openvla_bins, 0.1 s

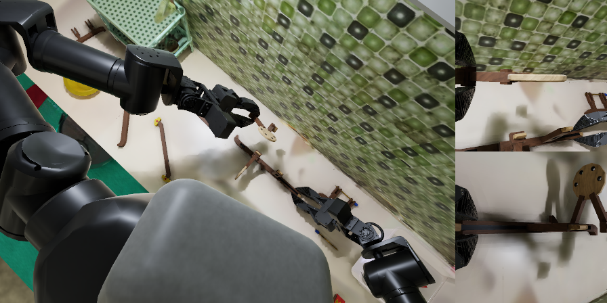R 235 142 826, -53 -35 77, 67 -73 12, 16. L 78 -103 714, 72 14 68, -54 72 42, 22. Camera 851, 0 -15 -99

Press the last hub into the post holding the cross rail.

128 128 128 128 128 128 0 127 132 125 149 124 145 0
